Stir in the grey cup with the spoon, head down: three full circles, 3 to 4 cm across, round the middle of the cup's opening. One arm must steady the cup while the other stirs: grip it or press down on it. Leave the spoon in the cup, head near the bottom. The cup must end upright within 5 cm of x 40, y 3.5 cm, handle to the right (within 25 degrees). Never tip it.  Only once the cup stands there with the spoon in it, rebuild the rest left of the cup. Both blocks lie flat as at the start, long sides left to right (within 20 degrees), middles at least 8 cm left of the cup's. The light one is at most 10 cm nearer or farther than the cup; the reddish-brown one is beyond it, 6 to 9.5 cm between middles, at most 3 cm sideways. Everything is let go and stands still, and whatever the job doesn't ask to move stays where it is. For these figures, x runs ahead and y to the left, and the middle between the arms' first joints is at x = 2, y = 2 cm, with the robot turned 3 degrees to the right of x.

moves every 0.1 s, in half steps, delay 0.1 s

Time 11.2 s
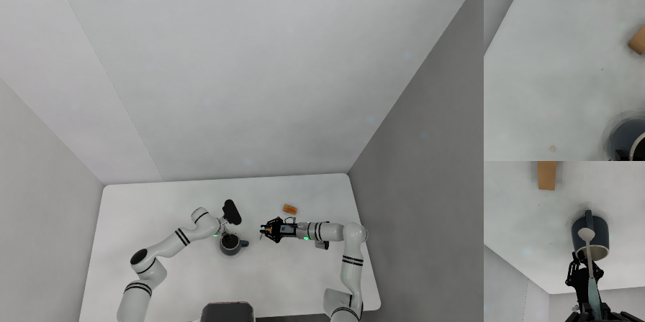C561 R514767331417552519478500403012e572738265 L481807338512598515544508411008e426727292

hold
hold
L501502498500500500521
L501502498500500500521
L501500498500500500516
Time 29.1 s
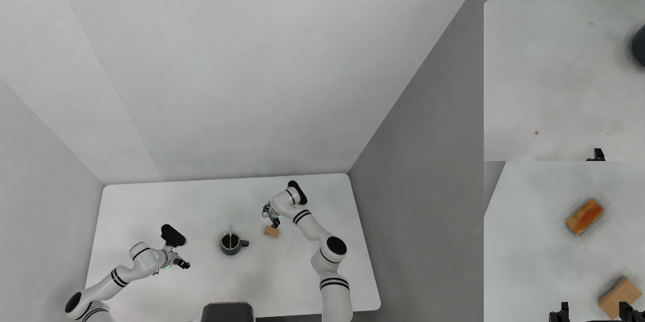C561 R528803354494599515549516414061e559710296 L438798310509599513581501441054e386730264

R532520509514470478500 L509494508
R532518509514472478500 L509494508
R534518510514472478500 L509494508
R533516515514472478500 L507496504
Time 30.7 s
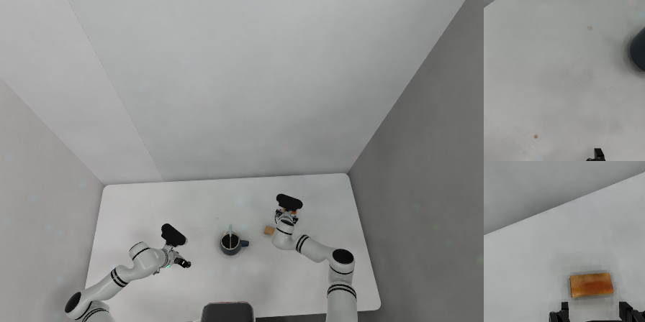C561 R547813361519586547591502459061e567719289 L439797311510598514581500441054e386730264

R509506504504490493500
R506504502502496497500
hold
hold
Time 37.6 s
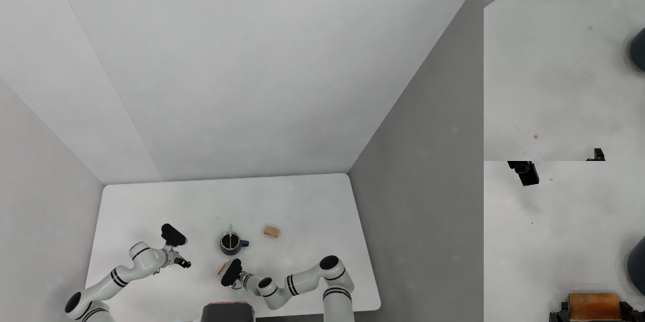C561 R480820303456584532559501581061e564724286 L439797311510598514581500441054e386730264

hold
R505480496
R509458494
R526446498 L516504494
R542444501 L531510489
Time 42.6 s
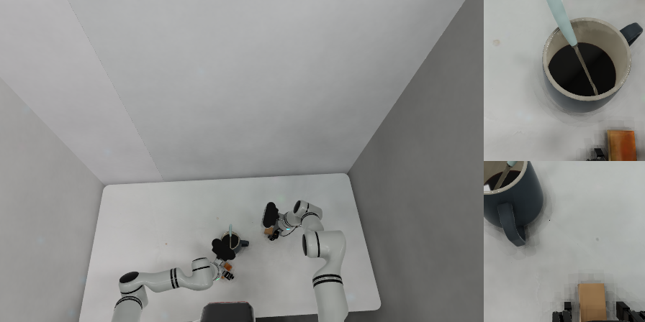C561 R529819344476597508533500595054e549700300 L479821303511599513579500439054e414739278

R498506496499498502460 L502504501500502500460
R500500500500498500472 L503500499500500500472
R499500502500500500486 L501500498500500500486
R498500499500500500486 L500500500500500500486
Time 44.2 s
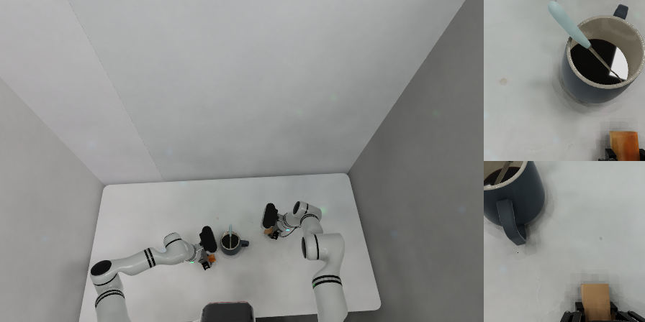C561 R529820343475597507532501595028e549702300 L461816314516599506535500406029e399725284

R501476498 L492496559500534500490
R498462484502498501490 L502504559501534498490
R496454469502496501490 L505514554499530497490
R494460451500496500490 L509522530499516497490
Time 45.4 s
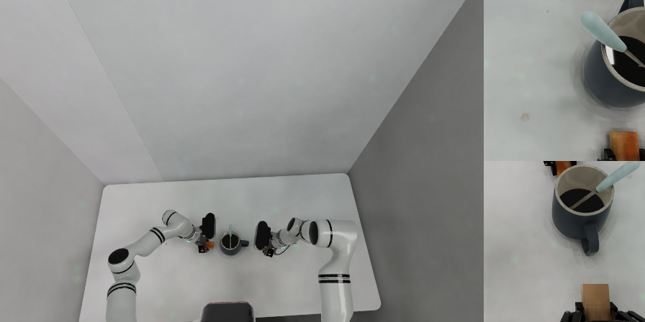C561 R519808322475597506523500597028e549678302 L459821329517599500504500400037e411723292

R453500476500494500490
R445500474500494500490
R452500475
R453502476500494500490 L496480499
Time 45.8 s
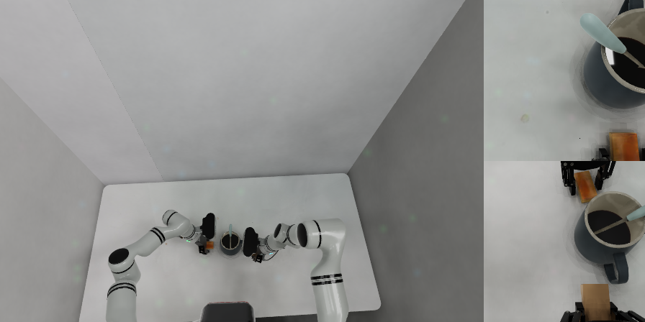C561 R508808317474597504519501598028e542677301 L459821329517599500504500400044e410722292

R443500474501494498490 L490462501
R451500473 L486468503
R456502476500494500490e471502493 L467470510
R450502474500494500490 L449462512
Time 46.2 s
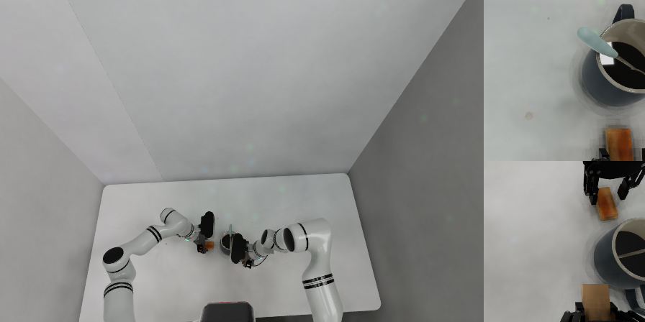C561 R498808312475597504517500599028e532677299 L457815329517598500503500400044e406719292

R452500475500490500490 L448468514
R458500480500494500490 L442482515
R454500479500496500490 L434490517
R450500474500494500490 L422494520
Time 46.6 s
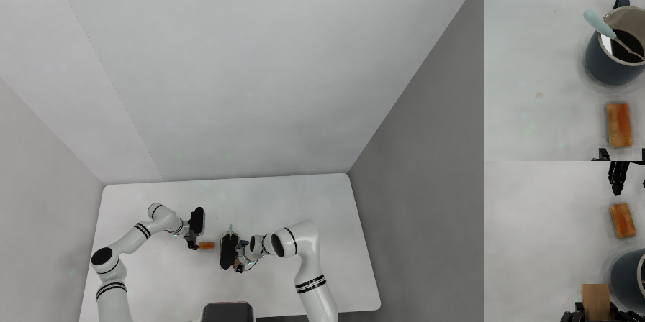C561 R488808307475597503512500599028e525677297 L446810332517599500502500400044e401716291

R469500485 L453496510
R468502486499496502490 L456488509
R457504489500496500490 L445478514
R447504482500494500490 L426474518
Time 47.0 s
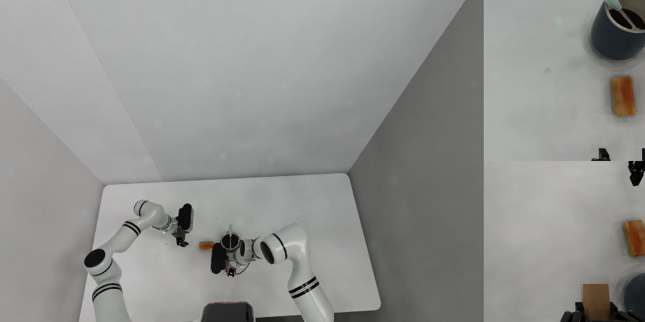C561 R481808305474597502509500600028e519678294 L437808335517598500502500400044e398714290

R448510492500492500490 L435464515
R449514505500492500490 L441454514
R450516510500494500490 L448452514e483482496
R447520518500494500490 L458460513e488486497
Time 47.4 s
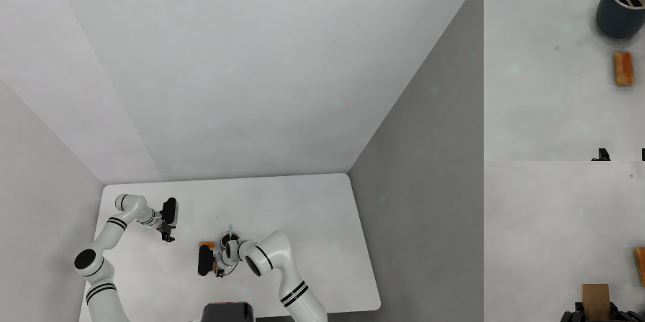C561 R471810305474597501505500600028e510682289 L425800338517598500503500400044e394710289

R446526527500492500490 L463470505
R463520516500492500490e497552493 L477480502
R482528502e507550500 L492490504
R486536507
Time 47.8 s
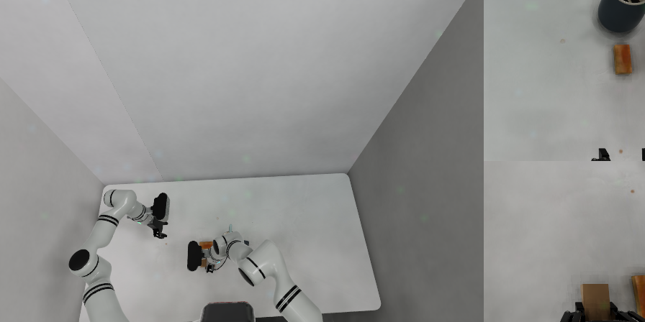C561 R461815310474597500501500600028e507693285 L419795339517599500504500400044e393707289

R492532504
R500526493
R502514497
R501506498
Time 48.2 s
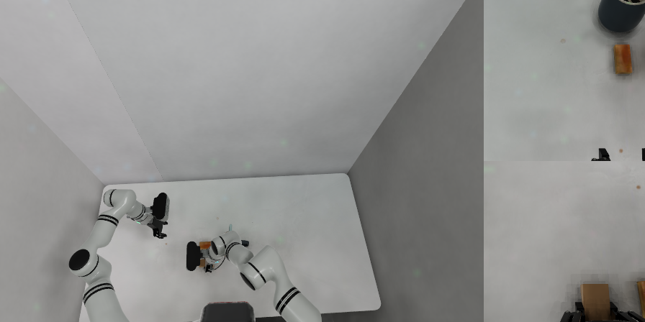C561 R460819310474597500500500600028e508700284 L419795339517599500504500400044e393707289

R503502499500500500517
R503502499500500500517
R502500501500500500513
hold
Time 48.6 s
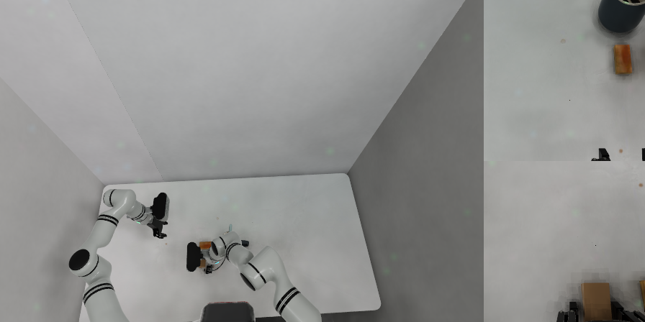C561 R460820310474597500500500600043e508701284 L419795339517599500504500400044e393707289

hold
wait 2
R503482499
R504464498
R509444504
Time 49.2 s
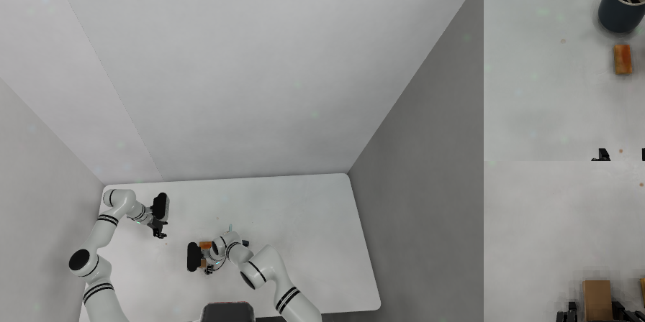C561 R461818309475597499500501600044e508698285 L419795339517599500504500400044e393707289

R518436505e517422525
R513456506e518450519
R519466508
R527470499
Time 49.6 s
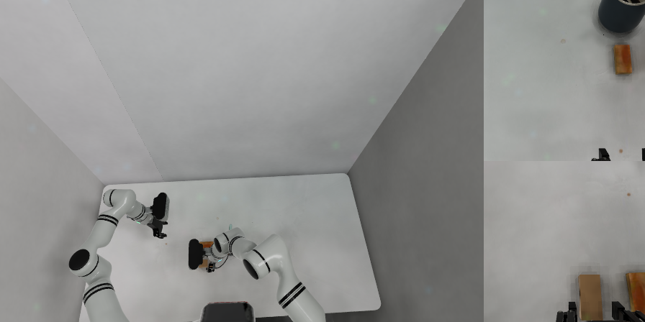C561 R465808309474597500500500600044e510684289 L419795339517599500504500400044e393707289

R525468502
R518472505
R516478501
R512484500
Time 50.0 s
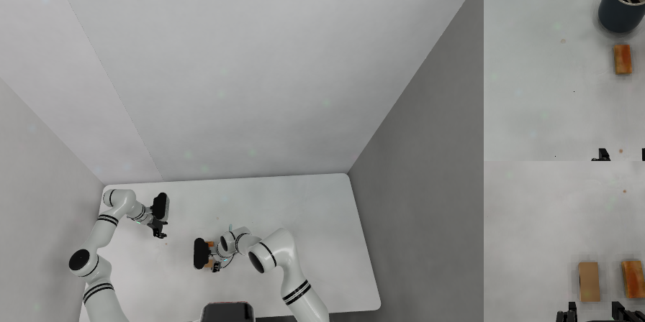C561 R469803309474597500500500600044e513678291 L419795339517599500504500400044e393707289

R508488503
R506488502
R507488500
R507488500
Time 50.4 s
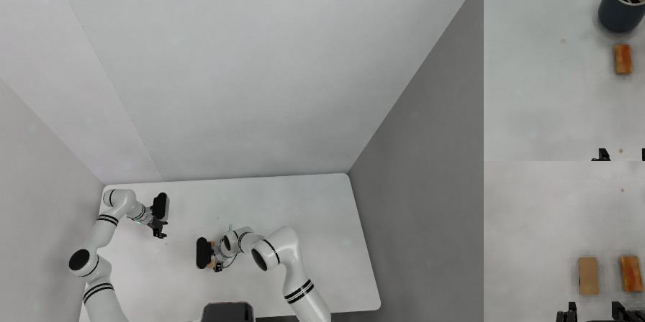C561 R471801309474597500500500600044e515675291 L419795339517599500504500400044e393707289

R509488501
R506490502
R502494501
hold
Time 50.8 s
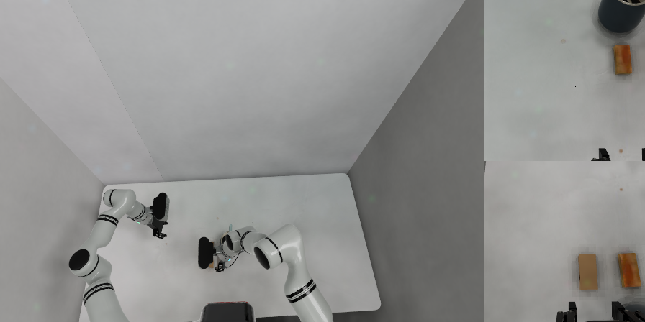C561 R473799308474597500501500600044e516673291 L419795339517599500504500400044e393707289

hold
hold
hold
hold
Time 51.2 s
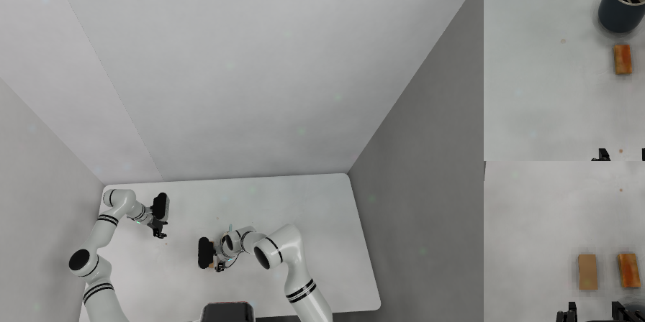C561 R473799308474597500500500600044e516673291 L419795339517599500504500400044e393707289

hold
hold
hold
hold
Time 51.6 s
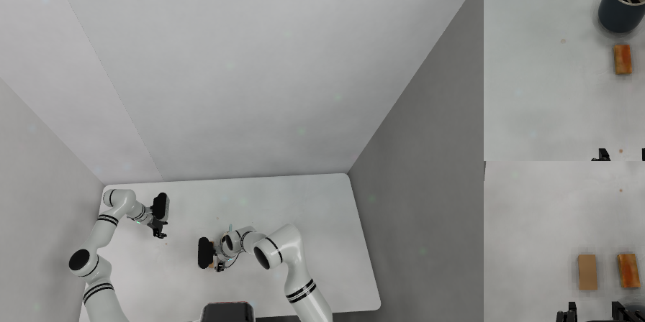C561 R473799308474597500500500600044e516672291 L419795339517599500504500400044e393707289

hold
hold
hold
hold
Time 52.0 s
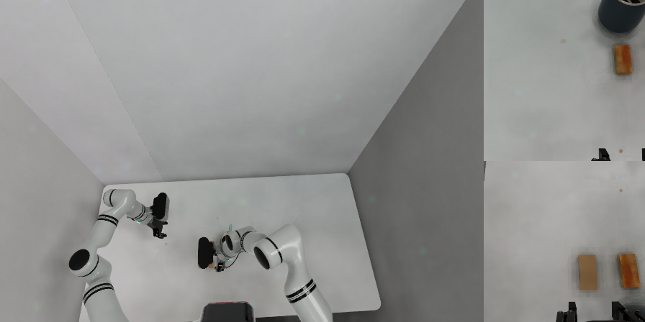C561 R473799308474597500500500600044e516672291 L419795339517599500504500400044e393707289

done
